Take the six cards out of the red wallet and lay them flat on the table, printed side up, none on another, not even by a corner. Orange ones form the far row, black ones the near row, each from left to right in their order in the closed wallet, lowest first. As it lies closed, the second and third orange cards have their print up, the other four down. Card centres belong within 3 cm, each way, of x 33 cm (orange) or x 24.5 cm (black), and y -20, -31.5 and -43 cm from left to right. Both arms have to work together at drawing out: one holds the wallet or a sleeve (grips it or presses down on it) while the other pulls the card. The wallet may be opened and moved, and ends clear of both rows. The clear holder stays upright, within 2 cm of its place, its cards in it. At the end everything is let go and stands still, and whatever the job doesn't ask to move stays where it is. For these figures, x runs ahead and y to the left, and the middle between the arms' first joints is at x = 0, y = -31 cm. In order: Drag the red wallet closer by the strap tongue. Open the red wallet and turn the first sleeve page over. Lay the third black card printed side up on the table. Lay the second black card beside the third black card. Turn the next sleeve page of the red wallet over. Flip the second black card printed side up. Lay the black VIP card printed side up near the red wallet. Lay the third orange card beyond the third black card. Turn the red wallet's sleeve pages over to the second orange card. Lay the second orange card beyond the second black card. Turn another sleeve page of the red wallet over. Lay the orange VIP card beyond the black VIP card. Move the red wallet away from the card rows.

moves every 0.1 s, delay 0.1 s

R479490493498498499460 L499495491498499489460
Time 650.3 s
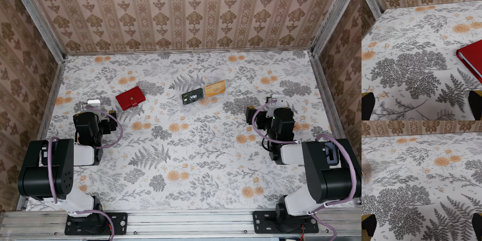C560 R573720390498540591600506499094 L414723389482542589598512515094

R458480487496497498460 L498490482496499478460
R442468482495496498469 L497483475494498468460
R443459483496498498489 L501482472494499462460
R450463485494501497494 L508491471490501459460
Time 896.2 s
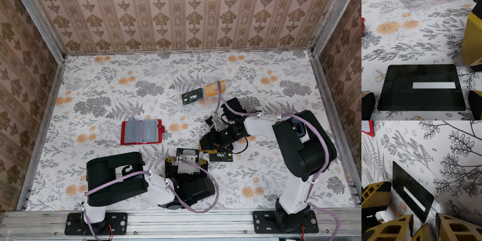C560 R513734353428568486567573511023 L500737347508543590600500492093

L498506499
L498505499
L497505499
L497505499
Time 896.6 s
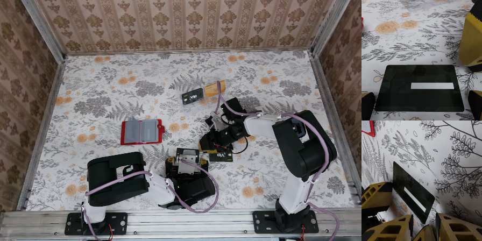C560 R513734353428568486567573512023 L500737347508543590600499492093

L497505499
L497505499
L497505499
L497505499
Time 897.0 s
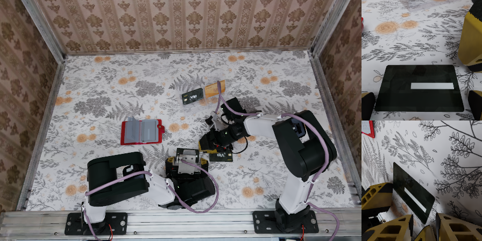C560 R513734353428568487567574510023 L500737347508543590600499492093

L497505499
L497505499
L497505498
L497505498
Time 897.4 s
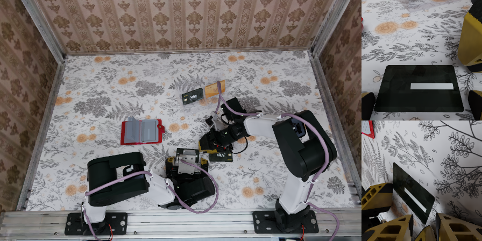C560 R513734353428568487567574510023 L501737347508542590600498491093

L497505499
L497505499
L497505499
L496507498498501505495
L494509497497500507495
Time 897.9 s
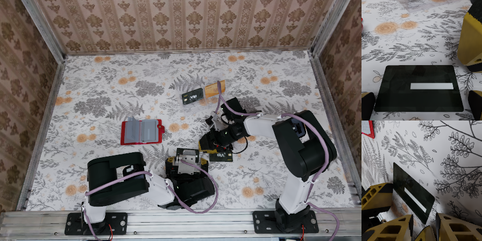C560 R513734353428568487567574510023 L501737347509542590600499491093

L494509497497500507495
L495508497497501506495
L495508497497501506495
L495508497497501506500
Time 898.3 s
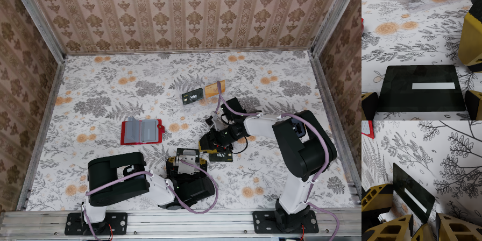C560 R513734353428568487567573510023 L500737347508542590600499491086

L497507498497501504500
L499506498497501503500
L499506498497501503500
L499506498497501503500
L499506498497501503500
L499506498497501503500
L498506498497501503500
L498506498497501503500
L498506498497501503500
L498506498497501503500
L499506498497501503500
L499506498497501503500
L499505498498501503500
L499505498498500503500
L499505499498500503500
L499505498498501503500
L499505498498501503500
R499500500 L499504498497501501500
R498501500 L499503498497501499500
R498501500 L499502498497501497500
L498501498497500496500
L498501498497501494500
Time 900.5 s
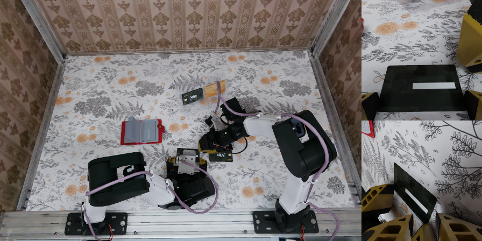C560 R512734353428568487567573511023 L500737347508542590600499492085

L498500498497501493500
L498499498496501491500
L498498498496501491500
L499498498496501491500
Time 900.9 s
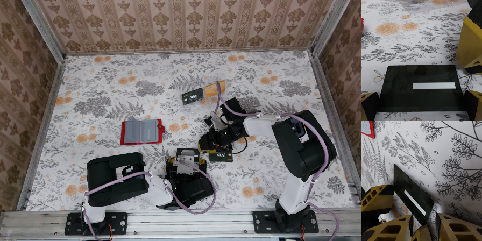C560 R512734353428568487567573511023 L500736347510541591599495491085

L500498498496501490500
L500498498496501492500
L501499498496501493500
L501500499496500494500
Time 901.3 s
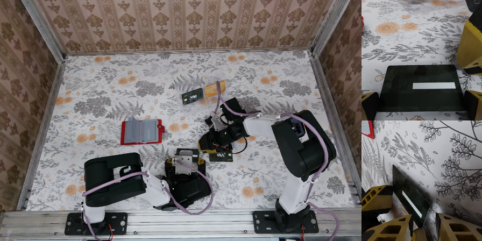C560 R512734353428568487567573510023 L500736347512541591599491491085

L501500499496500494500
L501499499496500494500
R499500500 L501499499496500494500
R498501499 L501499499496500494500
R496501499 L501499499496500493500
R496500499 L501499499496500493500
R497500500 L501499499496500494500
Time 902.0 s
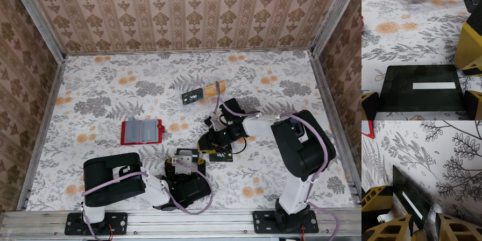C560 R512734353428568487567573510023 L500736347513541590599490491085

L501499499497500494500
L501499499497500494500
L501499499497500495500
L501499499497500495500
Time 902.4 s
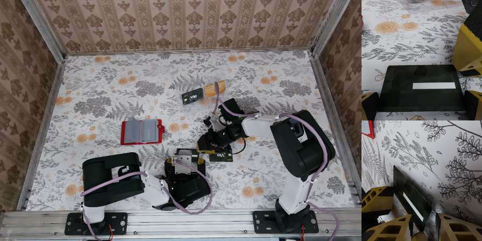C560 R511734353428568487567573510023 L500736347513542590599489491085

L501499499497500495500
L501498499497500495500
L501497499497500495500
L501496499497500495500
L501496499497500495500
R499500500 L501496499498500495500
R498500500 L500495500498500496500
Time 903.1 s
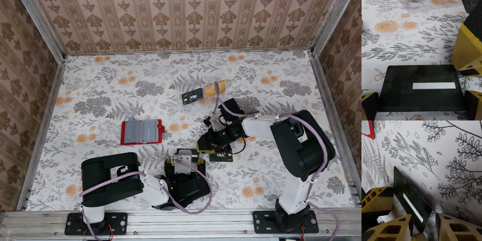C560 R511734353428568487567573510023 L500736346514542590599488490085

R497500499 L500496500498500496500
R496500499 L500496500498500496500
R496500500 L500496500499499496500
R496500500 L500496500499499496500
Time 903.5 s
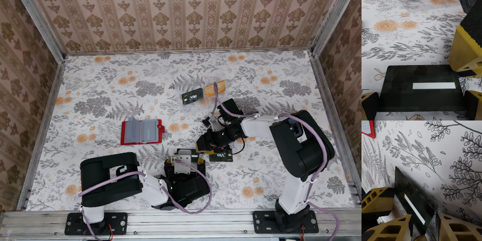C560 R510734353428568487567573510023 L500736346514543589599488490085

R496500500 L500496500499499496500
R495500500 L500496500499499496500
R497500501 L500496500499499496500
R498500501 L500496500499499496500
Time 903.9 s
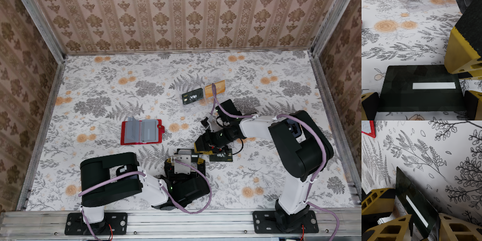C560 R509735352428568486567573510023 L500735346514543589599488490085

L500496500499499497500
L500497500
L500498501
L500498501
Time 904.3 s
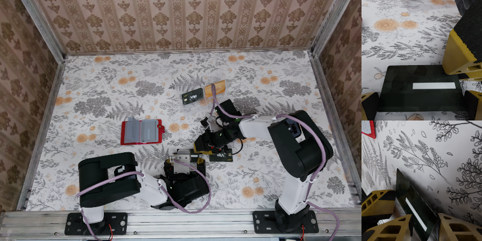C560 R508735352428568487567573510023 L500735346515543589598485491085

L500498501
L500498501
L500498501
L500498501
L500498501
L500498501
L500498501
R499499500 L500498501
R497499500 L501498501
R497499500
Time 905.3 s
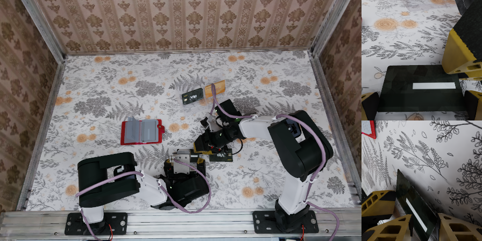C560 R508735352428568487567573510023 L500735346515544588598484491085

R498499501 L501498501
R499499501 L501498501
R499499501 L501498501
L501498501
R499499501 L501498501
R499499501 L501498501
L501498501
R499499501
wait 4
L501499501501500500509
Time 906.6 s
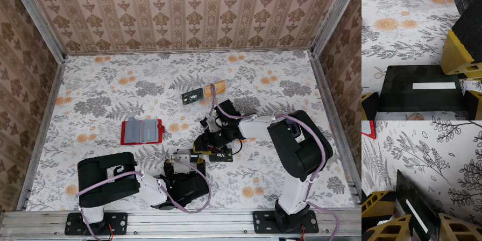C560 R508735352428568487568573510023 L500735346515544588598485491085

L501499500501500500509
L501499500501500500506
hold
hold
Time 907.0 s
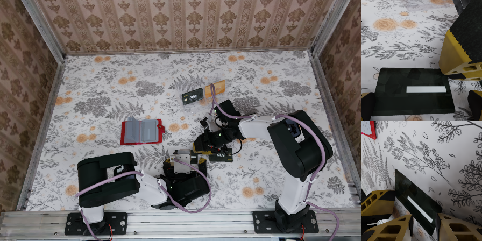C560 R508735352428568487568573510023 L500735346515544588598484491093

hold
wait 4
R504497501500500500495 L498497500
R508496501500500500495 L497495500
R507496501500499500495 L497495501
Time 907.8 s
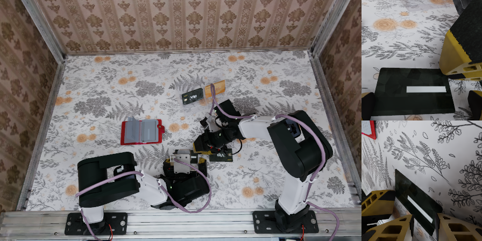C560 R508735352428568487568573510020 L500735346515544588598484491093

R509495500499499503500 L496494500501499502500
R510494499499499505500 L495494499501499505500
R511494498498499509500 L495496498501497509500
R510496495497498511500 L496496497502496511500
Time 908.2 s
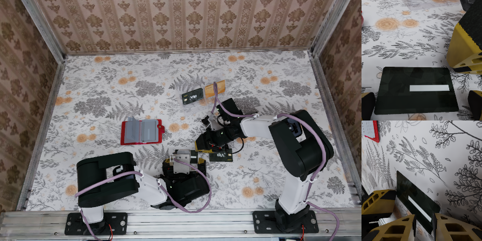C560 R509734354426566488565575510017 L499735346514545588599488491093

R509498492497497513500 L497496498503496510500
R508500491497497514500 L494500497503496511500
R507501492498497515500 L491504498503496509500
R507500493498498516500 L493506499503497507500
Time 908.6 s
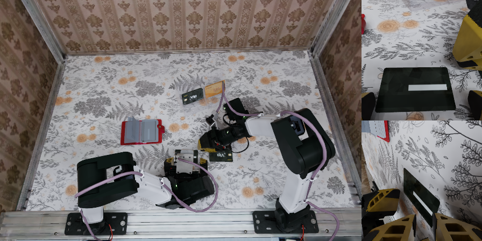C560 R511732354419557485557582507017 L500734345509547588600494493093

R505499494500498512500 L494505499504497505500
R504499494501498508500 L496502499504498504500
R502499494501498505500 L497500500504498503500
R503500494501498504500 L497499500504498503500
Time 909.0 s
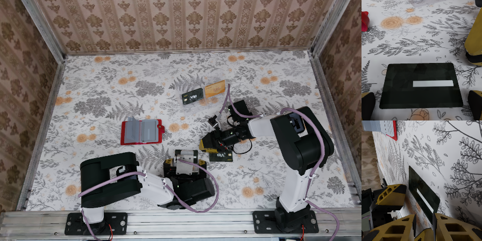C560 R512732354414549485549587506017 L499736345507547588600497494093

R504502493500498503500 L497499501504498502500
R504503493 L498499501504498502500
R505504494 L498499501504498502500
R505504494 L498499500504498503500
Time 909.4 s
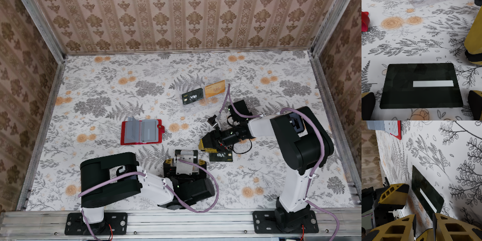C560 R512731354413547484547588507017 L499736345507547588600497494093

R505503494 L497499500504498503500
R505503494 L498499500504499503500
R505503494 L497500500503499503500
R505503494 L497500500503499503500
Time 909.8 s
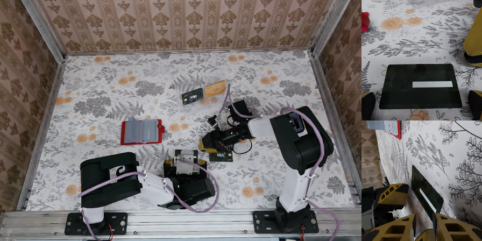C560 R512732354413547484547588507017 L499735345507547588600497494093

R505503494 L497500500503499503500
R505503495 L497500500503499503500
R504503495 L497500500503499503500
R502502496 L497500500503499503500
R501502496 L497500500503499503500
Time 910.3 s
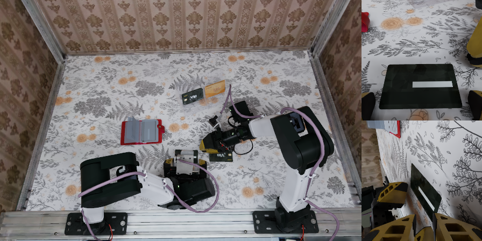C560 R512732353413547484546588507017 L499735345507547588600497494093

R501502496 L497500500503499503500
R502502496 L497500500503499503500
R501502496 L498501500502499502500
R501502497
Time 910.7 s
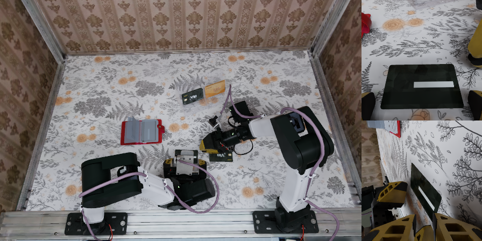C560 R512732353413546484546589507017 L499735345506546589600498495093

R501502497
R501501497
R501501497
R501502497
R501502497
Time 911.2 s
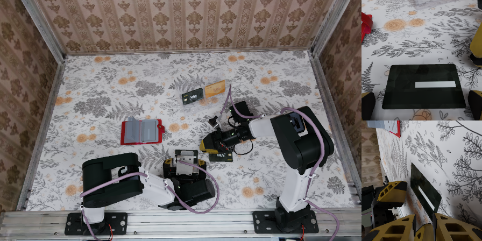C560 R512732353413546484546589507017 L498736345505545589600499495093

R501501497
R501501497
R502502497 L500501500
R503502498 L500503500
R503502498500501500500 L500504500
R504502498 L500504500
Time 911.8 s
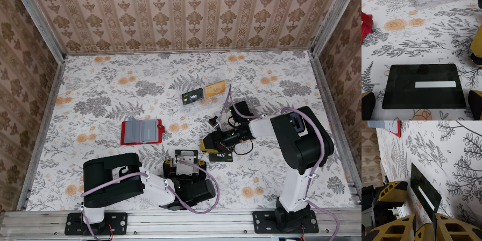C560 R513732353413546484546589507017 L498736345504545589600499495093

R503502498 L500504500
R502501499 L500504501501500500500
L500505501
R502500499 L501506500
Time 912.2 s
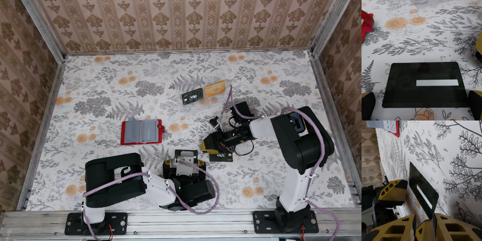C560 R513732353413546484546589507017 L498737345503544590600501496093

R502500499 L501506500
R502500499 L501506499
R501500498 L501506499
R501500498 L501506499497502500500
